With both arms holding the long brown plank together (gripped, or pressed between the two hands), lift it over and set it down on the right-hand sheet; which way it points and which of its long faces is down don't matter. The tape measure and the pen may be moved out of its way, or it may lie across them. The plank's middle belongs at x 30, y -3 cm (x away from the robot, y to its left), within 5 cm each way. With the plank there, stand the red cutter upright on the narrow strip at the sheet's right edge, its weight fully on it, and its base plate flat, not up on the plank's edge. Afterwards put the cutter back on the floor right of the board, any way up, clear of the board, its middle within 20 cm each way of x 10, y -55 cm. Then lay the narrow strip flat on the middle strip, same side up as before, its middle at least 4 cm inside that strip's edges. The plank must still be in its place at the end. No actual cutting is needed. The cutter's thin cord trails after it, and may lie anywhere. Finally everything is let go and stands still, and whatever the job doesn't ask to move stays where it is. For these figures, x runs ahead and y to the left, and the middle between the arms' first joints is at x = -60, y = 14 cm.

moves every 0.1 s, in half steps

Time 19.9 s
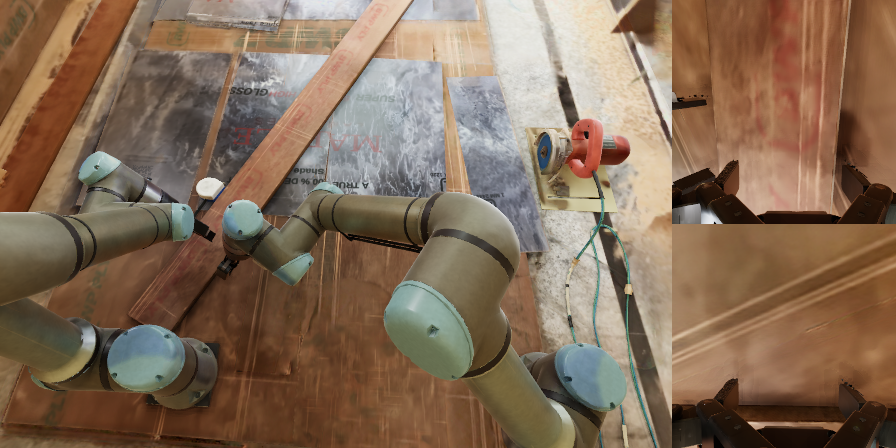C561 R433747359473595515451500413088 L412742374543590496420540544088

R492506503 L506506498
R492506503 L506506498
R496506501 L504506499
R494504502 L504506499
R496502501 L504506499
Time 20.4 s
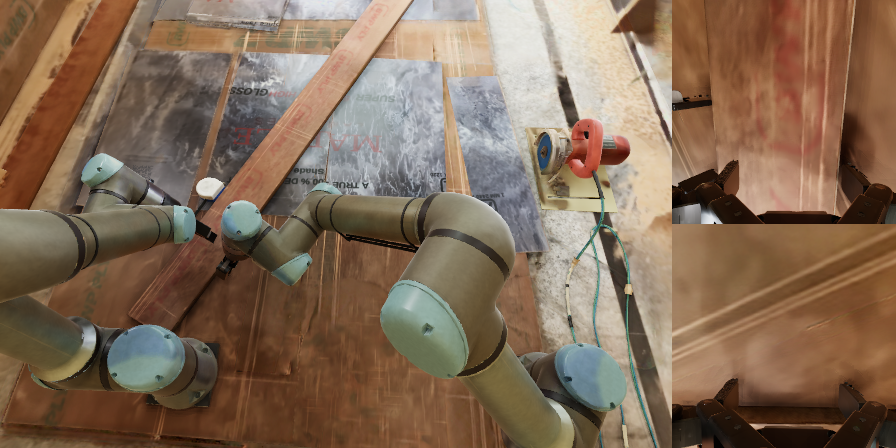C561 R432748360473595515451500413088 L413743374543590496420540544088

R494502502 L505504496
R494500502 L505502496
R495500504 L506500498
R494500502 L504500501
R494500502 L504500499
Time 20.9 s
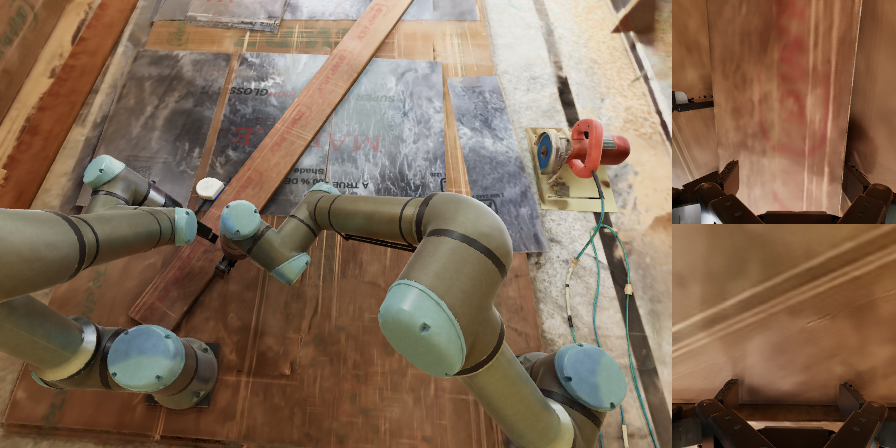C561 R431748360473595515451500413088 L413744373543590496420540544088

R496500501
R498500501 L504500499
R498498501
hold
R496498501
R498498501
R498498501
R499498503 L504498499
L504498499
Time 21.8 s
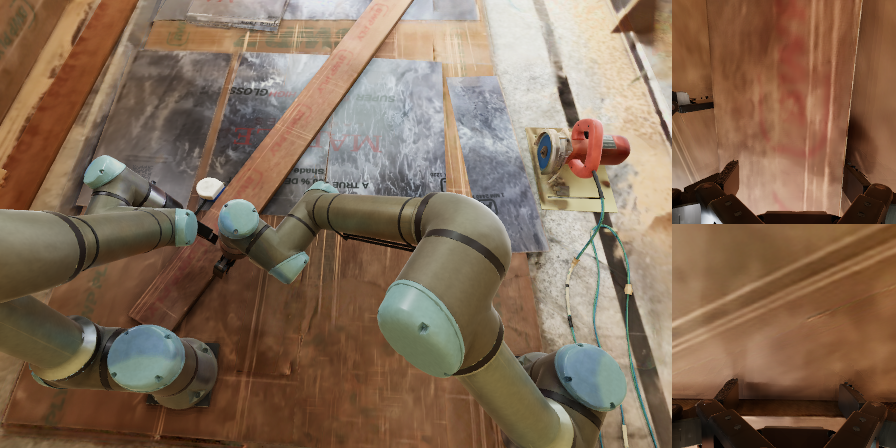C561 R431748360473595515451500413088 L414744373543590496420540544088

R499496503
R499496503
R497496503
R497496503
R497496503
R497496503
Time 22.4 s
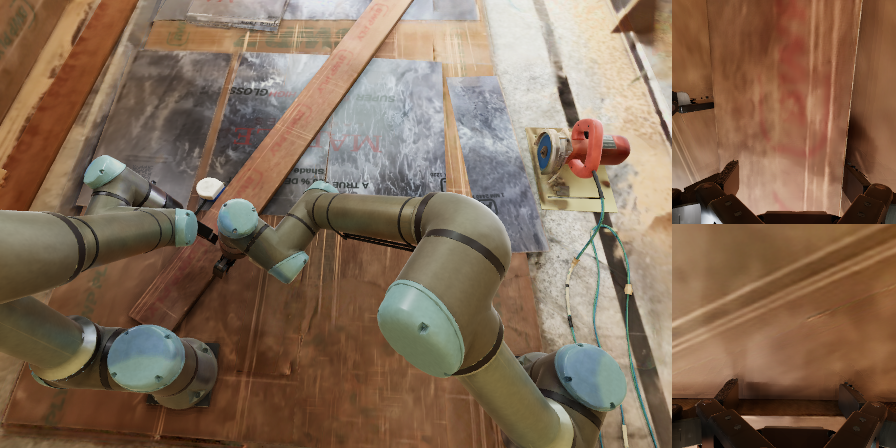C561 R431748360474595515451500413088 L414744373543590496420540544088

R497496503
R497496503
R497496503
R497496503
R497496503
R497496503
R497496503
R497496503
R497496503
R497496503
R497496503
R497494503 L504500501
R495494504 L504500501
R495494504 L504500501
R495492504501500504500 L504498499
R495492504 L506498498499500496500
R495490504 L506498498
R495488504 L506496498
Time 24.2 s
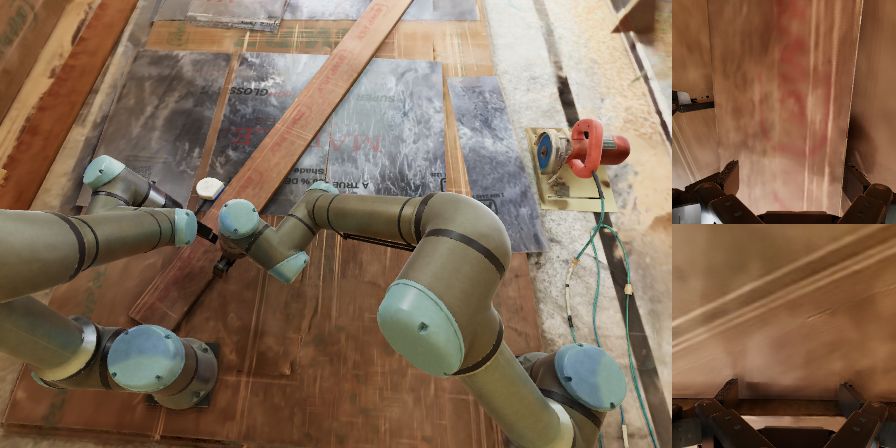C561 R431748360473595515451500413088 L414744373543590496420541544088

R495486504 L506494498
R495484504 L506492498
R496480506 L504490501
R494476506 L504488501
R494476506 L504486501498502501500
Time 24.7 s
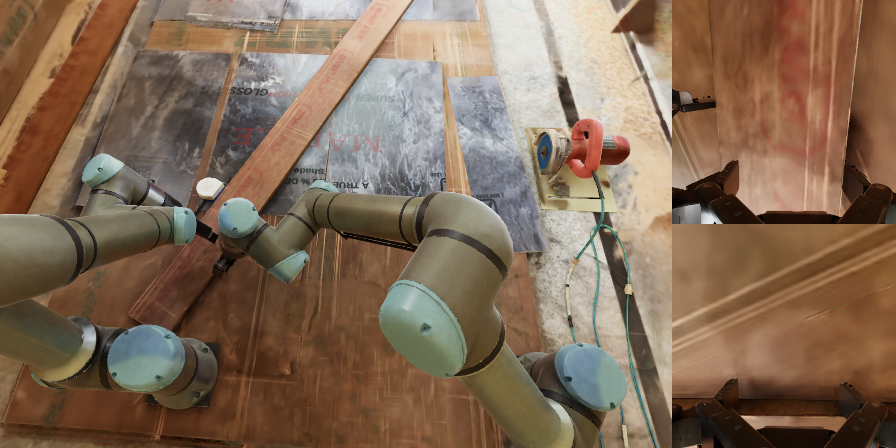C561 R431746360473595515452500413088 L414742373544590496420541544088

R494476506 L504486501
R496476506 L504486501
R496474506499500504500 L504488501
R496474506 L504488501
R495476504 L504488501
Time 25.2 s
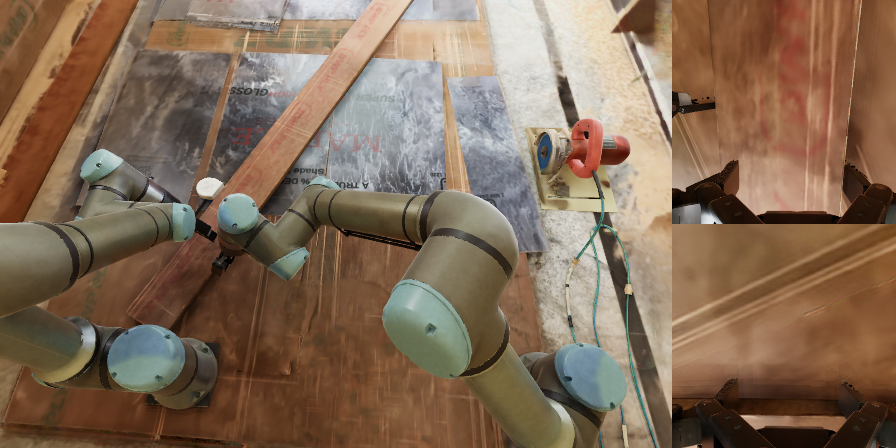C561 R431744360473595514452499412088 L414740373543590495420541544088

R496478506 L504486501
R496478506 L504486501
R496478506 L505486503497500499500
R496476506 L505488503
R496476506 L505488503
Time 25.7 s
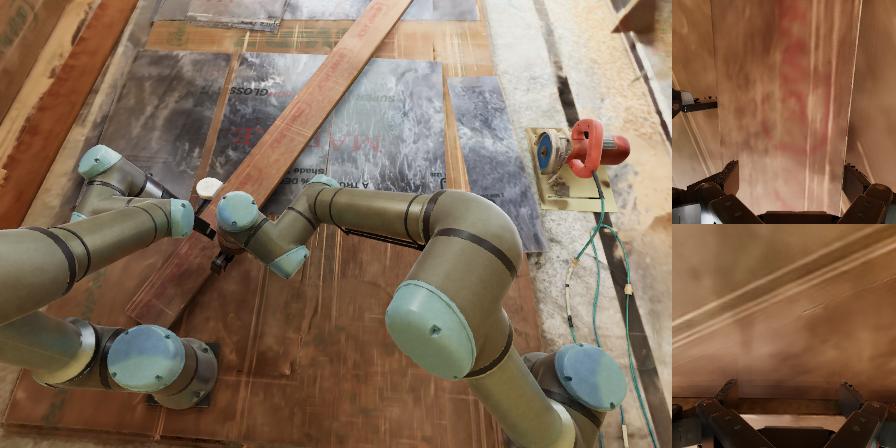C561 R431742360473595514452499412088 L414737373543590494420541543088

R494474506499500504500 L505486503
R494474506 L505486503
R494474506 L505486503
R496476506 L504486501
R496474506 L504486501498500501500
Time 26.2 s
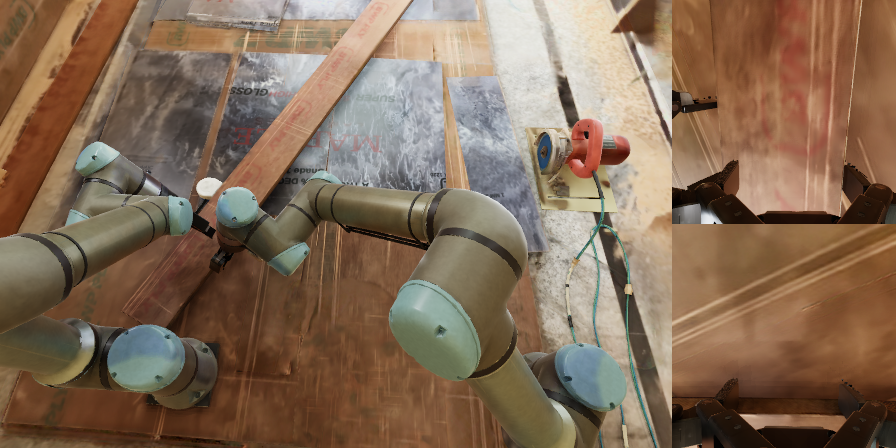C561 R431739360472595513452498412088 L414735373543590494420541543088

R496474506 L504486501
R495476504 L504488501
R493478504 L503488503
R494478506499500503500 L505490503
R494480506 L504492501
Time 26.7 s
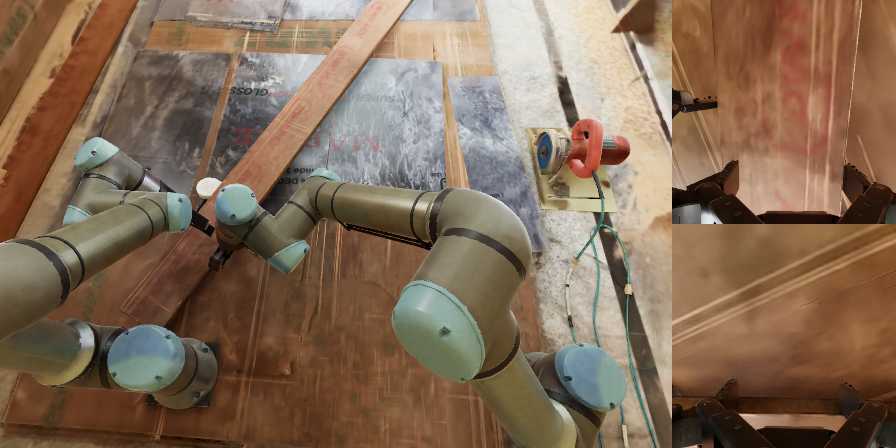C561 R431737360472595512452497413088 L414733373542590493419541543088

R495482504 L504492501
R495484504 L504494501
R496486506 L504496501
R495486504 L504498501
R495486504 L504498501
R495486504 L504498501
R495486504 L504498501
R495488504 L504498501
R495486504 L504498501
R495486504 L504498501
R495486504 L504498501
R495486504 L504498501
R495486504 L504498501
R495488504 L504498501
R494488506 L503498501
R492486507
R490486508 L499498504
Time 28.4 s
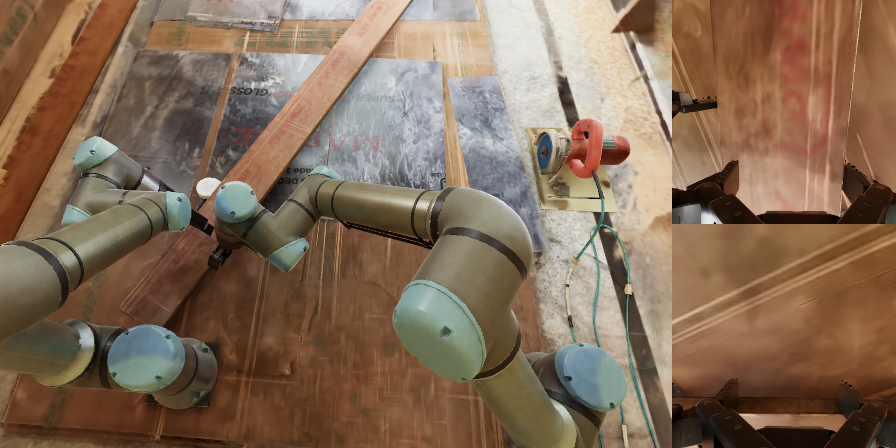C561 R431736360472595512452497413087 L414732373542590493419541543088

R488488508 L499498504
R486490509 L496498506
R486492509 L496498506
R484490509501502504500 L493500504
R484492509 L495500504499502498500
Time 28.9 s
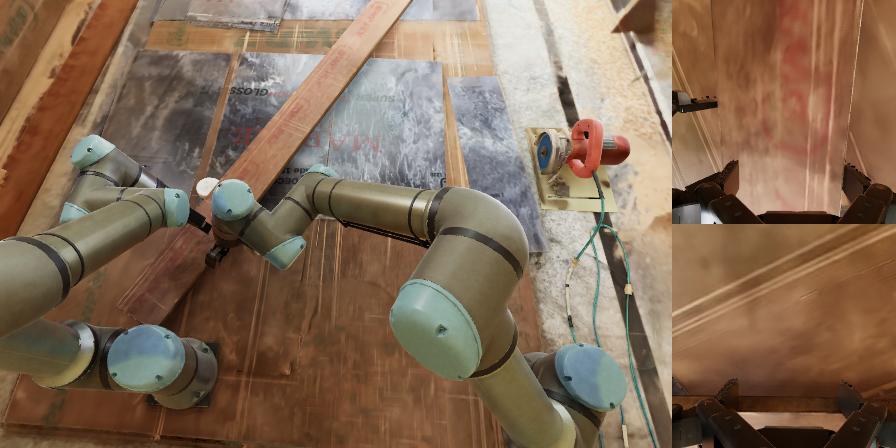C561 R429736362472595512451496413087 L412732374542590493419541543088

R484492509 L495500504
R485492507 L495500504
R486492509 L496498506
R484492509 L494498506
R484492509 L494498506498502501500
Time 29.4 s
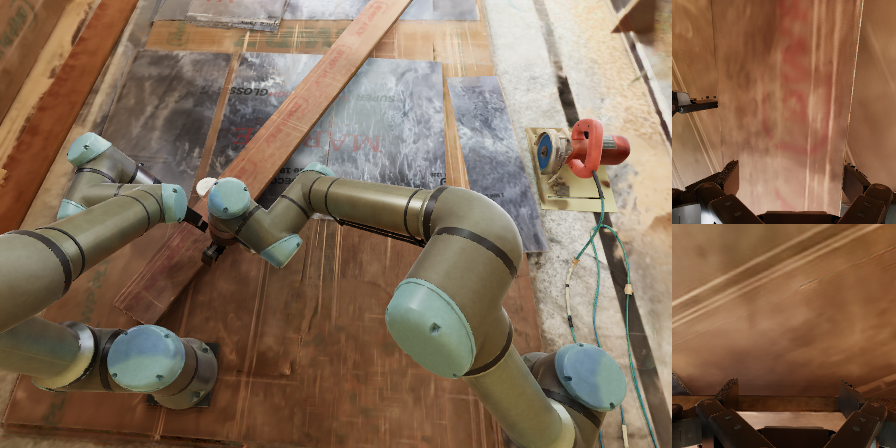C561 R427736363471595512451496413087 L410732376542590493420541544088

R484492508503502501500 L495500504
R485492507 L495500504
R485492507 L495500504
R484492509 L496498506
R484492509 L496500506499502498500
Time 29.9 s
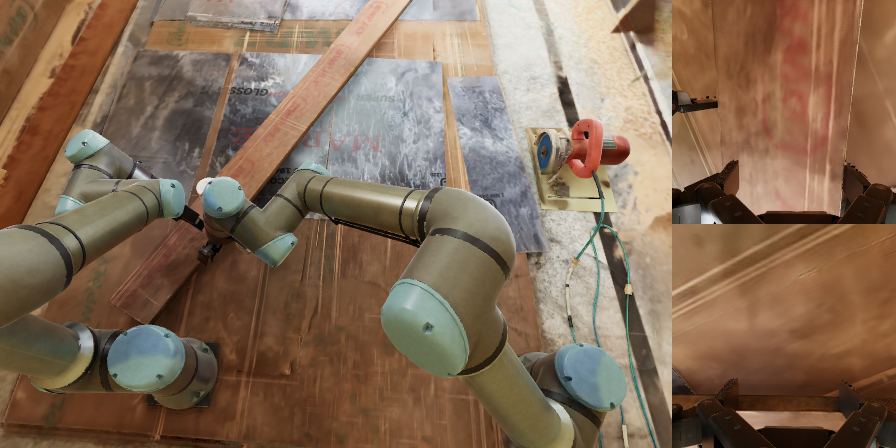C561 R425736364472595513450497414088 L408732377541591492420540544088

R484492509 L496500506
R486492509 L495500504
R484490509501502502500 L496498506
R484492509 L495498504
R484492509 L495500504
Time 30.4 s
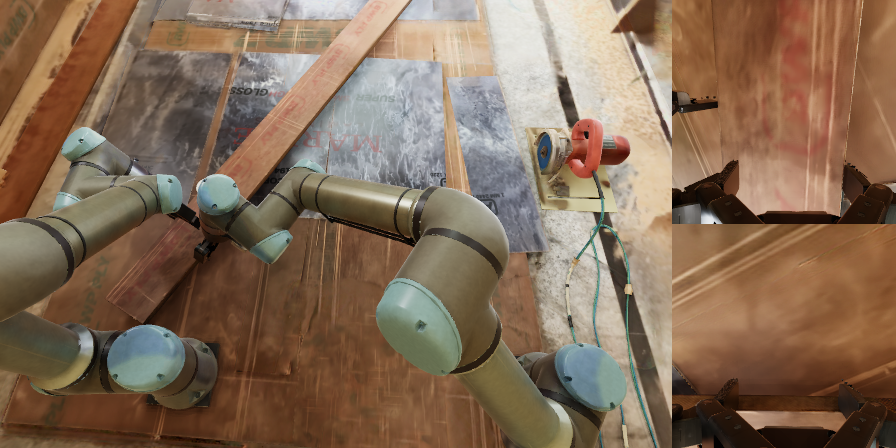C561 R423736365472595513449497414087 L406732378541591492420540545088

R484492509 L495500504
R484492509 L495500504499502498500
R484492509 L495500504
R484492509501502504500 L495500504
R484492509 L495500504
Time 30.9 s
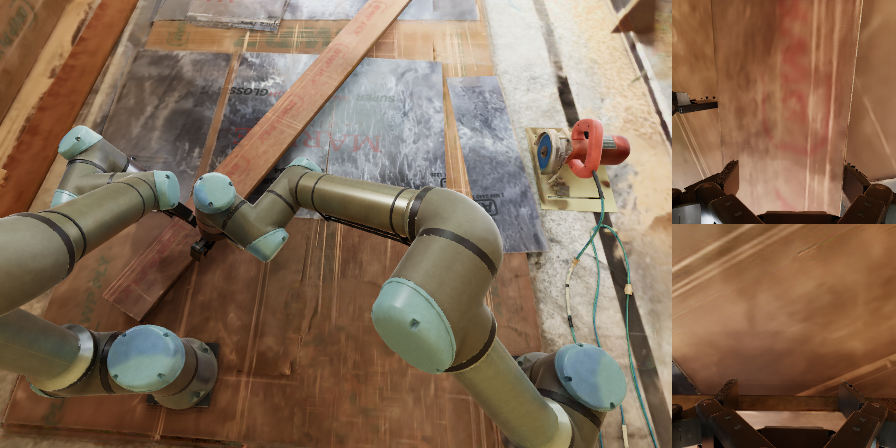C561 R420736366472595513449496414088 L404732379542591492421540546088

R484490509 L495500504
R484492509 L495500504
R484492509 L495500504499502498500
R484492509 L495500504
R489492506
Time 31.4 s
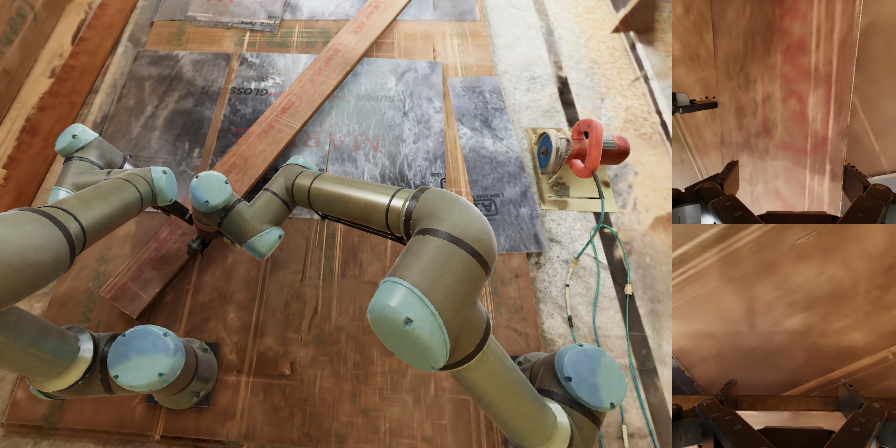C561 R418736367472595513448496415088 L402732380542591492421540546088

R489492506 L499500503
R488492508 L499500503
R488490508 L497500503
R488492508503502501500 L499500503
R489492506 L501500502
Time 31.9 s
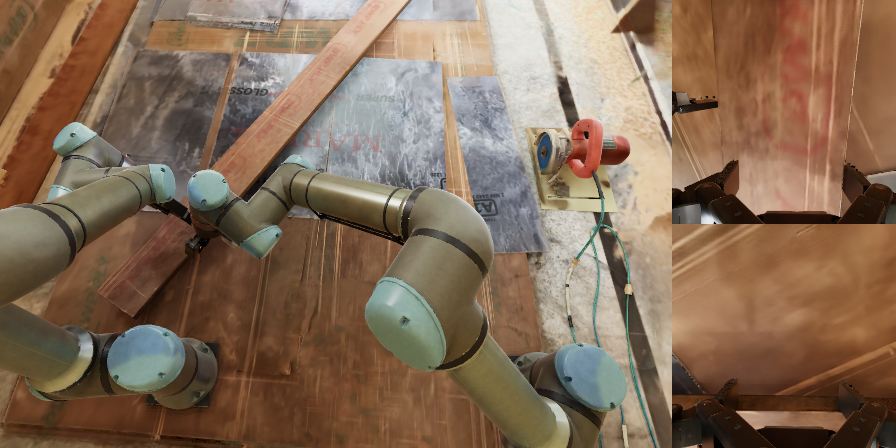C561 R417736368472595513448497415088 L400732381542591492421541546088

R489492506 L499500503497502499500
R489492506 L500500500
R489492506 L501502502
R489494506 L501502502
R489494506 L501502502
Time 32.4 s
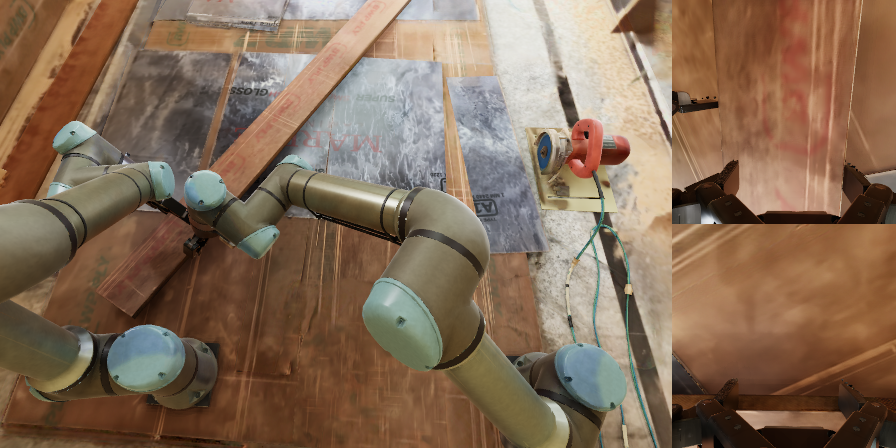C561 R416736368472595514447497415088 L400732382542590491422541547088

R488492508 L499500503
R491492505
R491492505 L500500500
R491492505 L500500500
R489492506 L501500502
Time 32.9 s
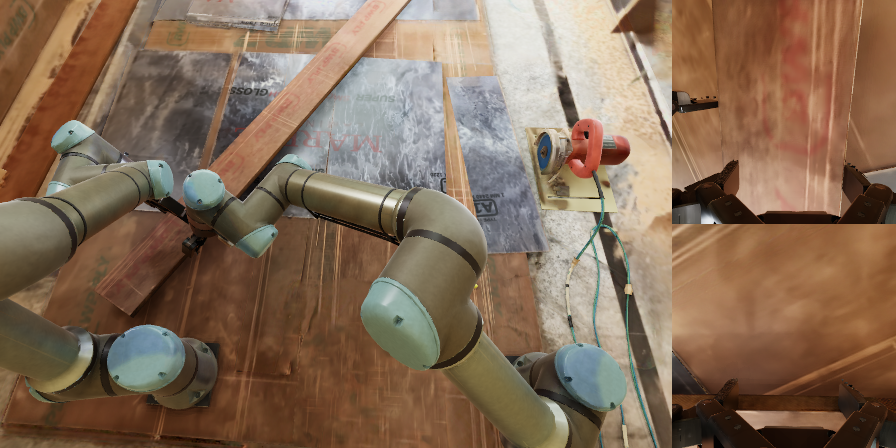C561 R415736369472595514447497415088 L399732382542590491422541547088

R489492506 L500502500
R491492505 L500502500499502498500
R491492505
R493492504 L504500499
R493492504 L504500501
